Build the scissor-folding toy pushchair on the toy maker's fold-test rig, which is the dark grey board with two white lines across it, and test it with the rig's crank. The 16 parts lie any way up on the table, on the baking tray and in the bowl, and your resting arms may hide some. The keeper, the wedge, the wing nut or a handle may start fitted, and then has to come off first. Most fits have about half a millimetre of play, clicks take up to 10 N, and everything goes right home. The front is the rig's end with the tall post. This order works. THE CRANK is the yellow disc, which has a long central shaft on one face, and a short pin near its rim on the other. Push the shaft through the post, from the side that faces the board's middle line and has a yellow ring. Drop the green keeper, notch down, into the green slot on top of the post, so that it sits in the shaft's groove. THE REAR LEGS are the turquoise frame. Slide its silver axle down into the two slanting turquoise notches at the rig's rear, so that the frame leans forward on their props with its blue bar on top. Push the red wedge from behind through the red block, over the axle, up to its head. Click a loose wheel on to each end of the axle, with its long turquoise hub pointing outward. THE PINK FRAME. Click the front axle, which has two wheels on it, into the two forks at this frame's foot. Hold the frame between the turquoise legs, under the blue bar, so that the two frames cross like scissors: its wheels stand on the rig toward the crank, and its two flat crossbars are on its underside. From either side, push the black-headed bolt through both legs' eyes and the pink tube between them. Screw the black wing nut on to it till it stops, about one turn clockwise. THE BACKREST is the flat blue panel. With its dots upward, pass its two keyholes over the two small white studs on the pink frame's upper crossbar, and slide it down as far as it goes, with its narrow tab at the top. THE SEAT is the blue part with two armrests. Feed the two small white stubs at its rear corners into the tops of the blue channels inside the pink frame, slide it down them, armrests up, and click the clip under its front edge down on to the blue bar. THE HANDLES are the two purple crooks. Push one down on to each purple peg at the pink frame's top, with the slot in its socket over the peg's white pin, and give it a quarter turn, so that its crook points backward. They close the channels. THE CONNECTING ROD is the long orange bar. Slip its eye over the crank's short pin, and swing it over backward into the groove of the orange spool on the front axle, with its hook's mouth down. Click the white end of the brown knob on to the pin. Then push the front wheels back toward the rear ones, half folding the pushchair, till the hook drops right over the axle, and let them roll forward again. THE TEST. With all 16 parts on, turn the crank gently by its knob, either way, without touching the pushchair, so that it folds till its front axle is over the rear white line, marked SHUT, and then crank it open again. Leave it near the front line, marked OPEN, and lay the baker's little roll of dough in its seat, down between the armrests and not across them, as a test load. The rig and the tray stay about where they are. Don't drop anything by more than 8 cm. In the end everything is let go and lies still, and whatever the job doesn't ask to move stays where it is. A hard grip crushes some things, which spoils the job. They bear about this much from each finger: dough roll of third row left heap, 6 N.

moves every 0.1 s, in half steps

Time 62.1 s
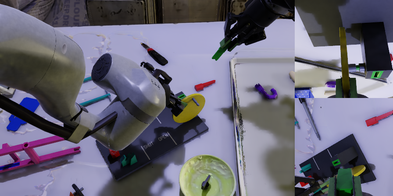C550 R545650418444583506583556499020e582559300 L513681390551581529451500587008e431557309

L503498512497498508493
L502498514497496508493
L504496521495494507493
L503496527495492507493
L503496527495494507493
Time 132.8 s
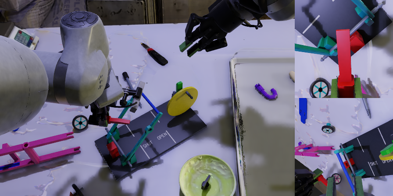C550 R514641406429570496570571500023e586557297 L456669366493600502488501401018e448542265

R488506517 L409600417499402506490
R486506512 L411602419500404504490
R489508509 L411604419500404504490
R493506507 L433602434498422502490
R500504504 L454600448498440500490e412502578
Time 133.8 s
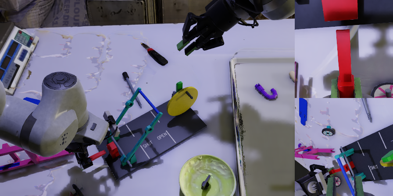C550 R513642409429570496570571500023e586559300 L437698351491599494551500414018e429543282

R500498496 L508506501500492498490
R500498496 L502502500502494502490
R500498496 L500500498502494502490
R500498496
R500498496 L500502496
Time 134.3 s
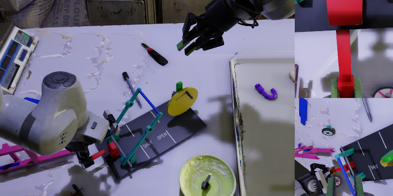C550 R513642408429570496570571500023e586559300 L438698351491599494553500415018e427544283

R500498496 L500502496
R502498496 L500502496
R502498496 L500502496
R500498496 L500502496
R502498496 L500502496
L501502494
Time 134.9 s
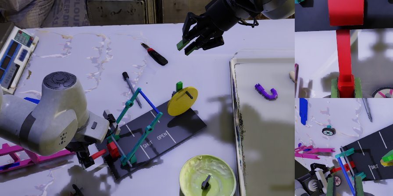C550 R513642408429570496570571501023e586559299 L438698351491599494553500415018e427544283

L500502496
hold
R502502496
R502502496
R500502496
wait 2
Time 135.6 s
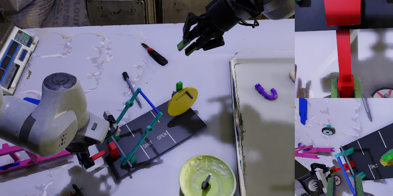C550 R513642408429570496570571500023e586559299 L438698351491599494553500415018e427544283

hold
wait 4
L504500500
L506500503
L510502503
L513502506
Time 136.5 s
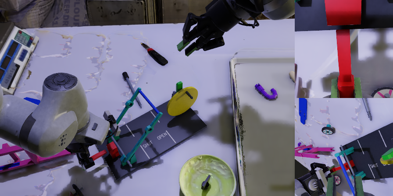C550 R513642408429571496571571500023e586559299 L438698351491599495553500415017e427544283

L514502504
L514502504
L510502503
L507502505
L507502505
L507502505
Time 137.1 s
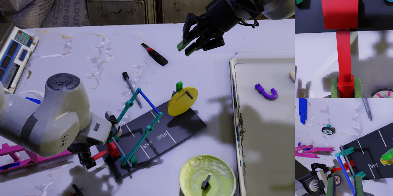C550 R513642408429571496571571500023e586559299 L439698351490599495553501415017e427544283

L507502505
L504502504
hold
hold
hold
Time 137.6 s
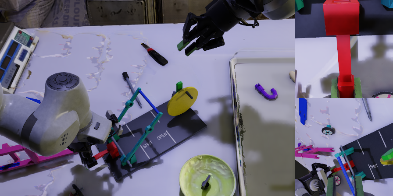C550 R513641408429571496571571500023e586559299 L440699351492600495553500415017e425544284

hold
hold
hold
L498498502
L497498508
L497498512
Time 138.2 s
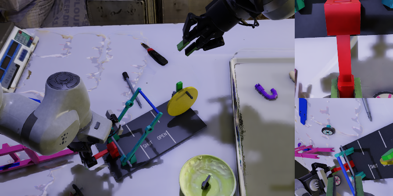C550 R513642408429571496571571500023e586559299 L440699352491599495553500415017e425544284

L497500512
L504500502
L509502495
L511502491
L516502488
L518502484
L520502482
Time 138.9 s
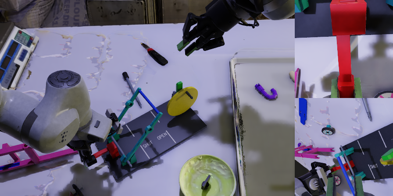C550 R513642408429571496571571500023e586559299 L439699352490599494553500415017e424545285

L520502484
L520500486
L517500494
L512500499
L512500503
L509500509
L508500515
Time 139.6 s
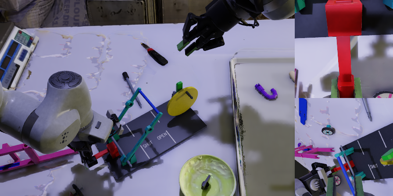C550 R513642408429571496571571500023e586559299 L440699352490599494553500415017e424545285

L506500517
L511500513
L515500512
L519498506
L524498503
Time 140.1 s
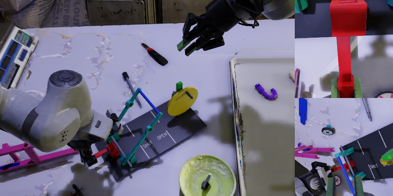C550 R513642408429571496571571500023e586559299 L439699353490599493553500415017e424545286

L528498505
L533498508
L535498510
L539500515
L544500519
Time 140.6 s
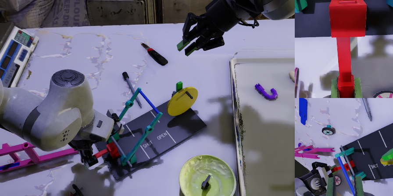C550 R513641408429570496570571500023e586559299 L439699352488599493554500416017e424545286

L546500520503502494490
L552500524503502492490
L557502527503502490490
L559502527503502488490
L565502532503502488490
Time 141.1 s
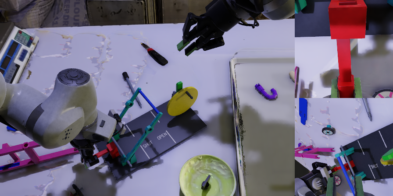C550 R513641408429570496570571500023e586559299 L439699352485599492554501416017e424545286

L570502534506502487490
L572502537506502487490
L578502539508502485490
L500500500500500500490
hold
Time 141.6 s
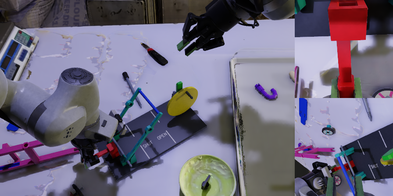C550 R513642408429570496570571500023e586559299 L439699352483598491554501416017e424546287

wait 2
L498500496
L495498493500496498490
L499498490502490496490
L502498486503484494490
L506496483503480492490
L509496479505478491490
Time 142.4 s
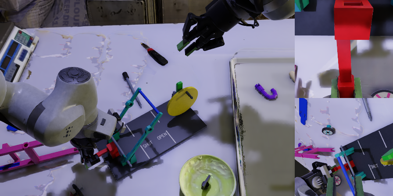C550 R513642408429570496570571500023e586559299 L439699352486598489559500419017e423546287

L506496481505484495490
L502494484504490496490
L501494488504494500490
L503492492504496500490
L506492497506496501490
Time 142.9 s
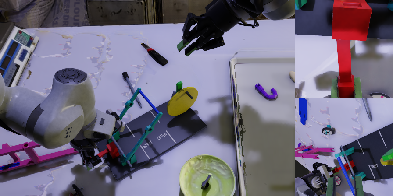C550 R513642408429570496570571500023e586559299 L440699351489599489562498422017e423545287

L510492499506496501490
L512492497506498499490
L514492498506498499490
L514492498506498499490
L517492496506498499490
L517492494506498499490
L519492492506498499490
L521492492506498499490
L521492492506498499490
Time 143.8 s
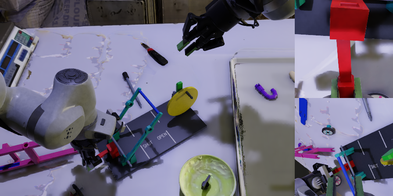C550 R513642408429570496570571500023e586559299 L441699350488599489563498422017e424545287

L521492494506498499490
L521494494506498499490
L521494496506498499490
L515494496
L513494493
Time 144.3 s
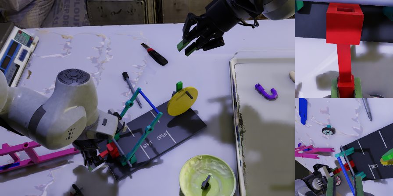C550 R513642408429570496570571500023e586559299 L442699350488599489563499422017e424545286

L513494493
L513494493
L511494493
L511496495
L511498495
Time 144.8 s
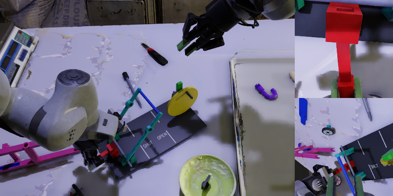C550 R513642408429570496570571500023e586559299 L442698350488599490564500423018e426545285

L511500495
L509500495
L509500495
L509500495
L509500495
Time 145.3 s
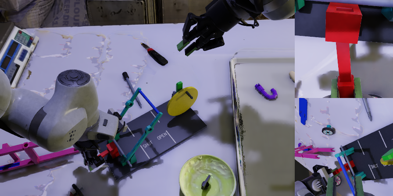C550 R513642408429570496570571500023e586559299 L442698350488599491564501423018e427544285

L509500495
L509500495
L506502501500510498490
L501502506500516498490
L499502510500522498490
L494504515500528498490
L498504518500528498490
L500506520500526498490
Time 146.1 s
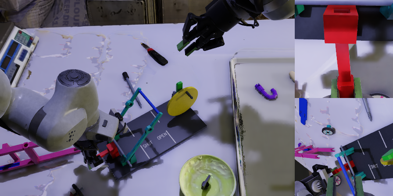C550 R513642408429570496570571500023e586559299 L442698351487599493558502418018e427544284

L506506519498520498490
L510508519498514498490
L512510518496510496490
L516510518496508496490
L520512518496506496490
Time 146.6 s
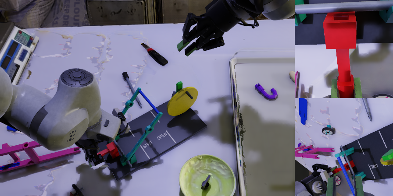C550 R513642408429570496570571500023e586559299 L443697353486599495554503416018e427544285

L522512519496506496490
L526512521495504495490
L528512521495502495490
L528512519495502495490
L532512522496502496490
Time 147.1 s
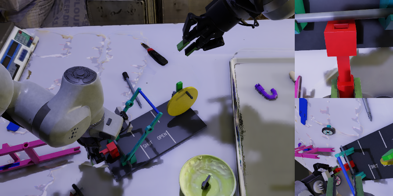C550 R513642408429570496570571500023e586559299 L444697354486599494552503415018e426545286

L535512524
L535512524
L539512527499500494490
L543512529499500492490
L545512529499500492490
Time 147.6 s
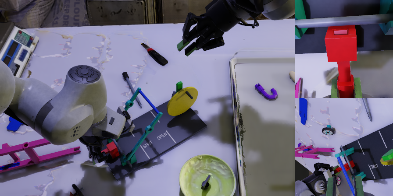C550 R513642408429570496570571500023e586559299 L445698355485599494552503414018e425545287

L549510532499500490490
L552510534501502490490
L554510537501502490490
L500500500500500500490
hold
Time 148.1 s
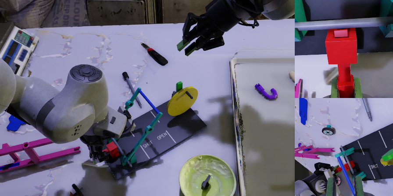C550 R513642408429570496570571500023e586559299 L446698355485599494552503415018e425546288

hold
hold
L498506502503502494490
L498512504503504488490
L497514506504504486490
L499512508503504488490
